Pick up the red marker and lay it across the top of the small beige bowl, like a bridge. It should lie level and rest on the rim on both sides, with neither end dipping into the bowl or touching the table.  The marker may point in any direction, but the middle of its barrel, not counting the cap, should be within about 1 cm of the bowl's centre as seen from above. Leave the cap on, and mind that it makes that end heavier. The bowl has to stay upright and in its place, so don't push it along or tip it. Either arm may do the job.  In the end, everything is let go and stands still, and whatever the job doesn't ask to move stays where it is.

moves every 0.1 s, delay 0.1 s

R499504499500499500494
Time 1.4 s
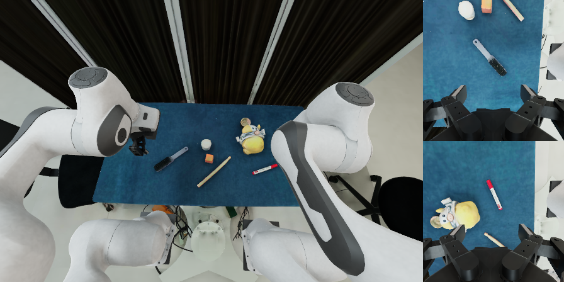C569 R568651299497600499488498401085e559566181 L443650308499600499492499400085e435566190

R498509497500498500494
R496522494500494500489
R494535490500491500494
R491554486500487499490
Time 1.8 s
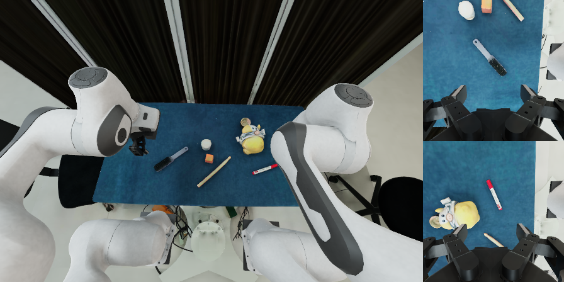C569 R568654299497600499491499400074e559566181 L443650308499600499492499400085e435566190

R489567483500484499494
R489576482500482499489
R490581482500480499494
R493581485500480499489
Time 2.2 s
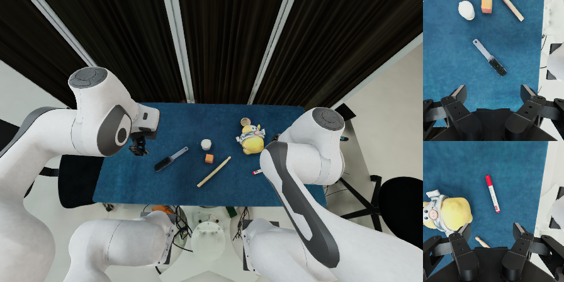C569 R565673294497600500506500400063e561565184 L443650308499600499492499400085e435566190

R495581488499480498495
R497572491499482498489
R498564494498484498495
R499548497497487498489
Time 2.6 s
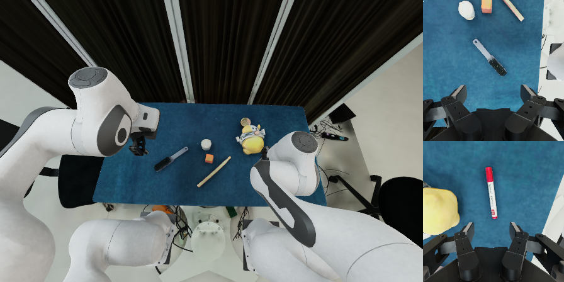C569 R563694292498600501522502402052e562560196 L443650308499600499492499400085e435566190

R500535498497490499494
R500522500498493499494
R500512501499494499500
R500505502500495499500
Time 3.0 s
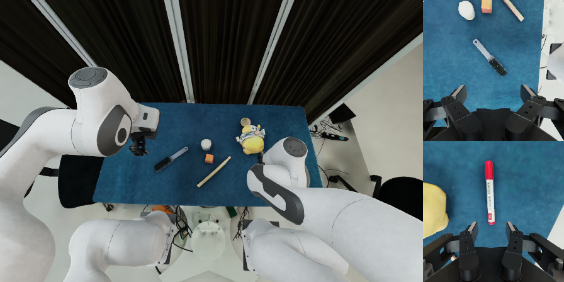C569 R563702291498600499527500404046e563558208 L443650308499600499492499400085e435566190

R499502502500496499500
R499502502500497499500
R499502501500497499500
R499503501
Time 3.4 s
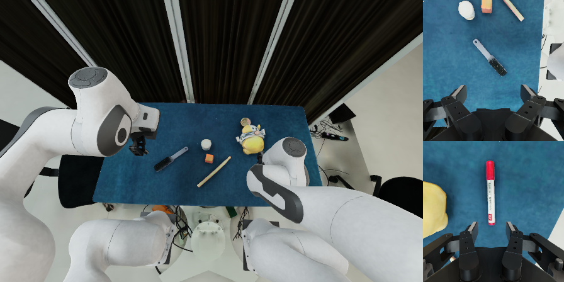C569 R563702291499600500529500404046e563558209 L443650308499600499492499400085e435566190

R499503500
R500503500
R500502500
hold
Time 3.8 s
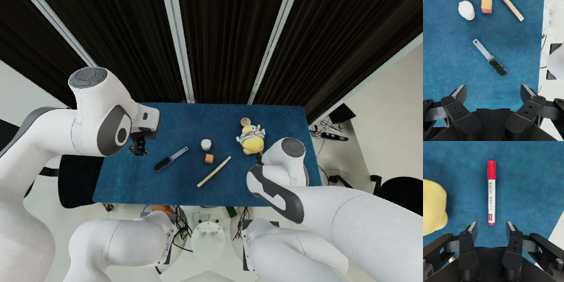C569 R563703291499600499531500405046e564558210 L443650308499600499492499400085e435566190

hold
hold
hold
hold
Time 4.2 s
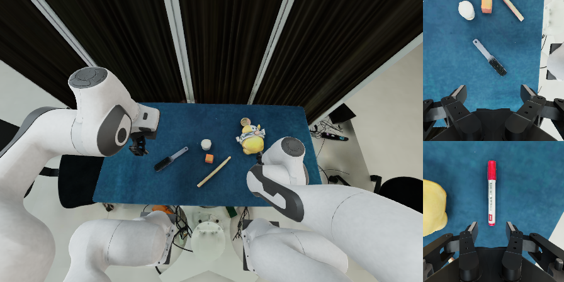C569 R563703291499600499531499405046e564558211 L443650308499600499492499400085e435566190

hold
R502505500
R504511501
R506523502
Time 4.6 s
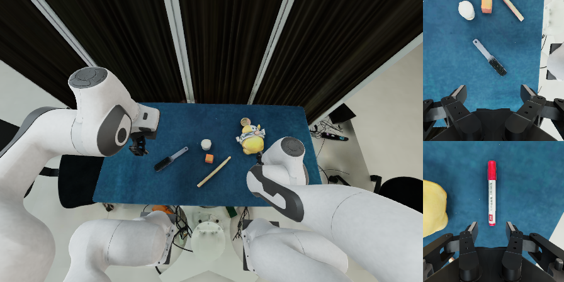C569 R563703292499600500530500405046e564558213 L443650308499600499492499400085e435566190

R508533501
R507539500
R507542499
R505536499
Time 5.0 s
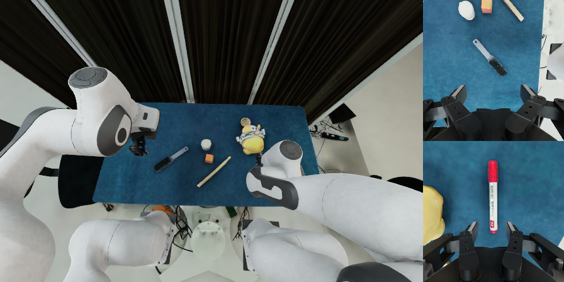C569 R565711292499600501529501404046e564558223 L443650308499600499492499400085e435566190

R504529501
R503519502
R503510503
R503504503
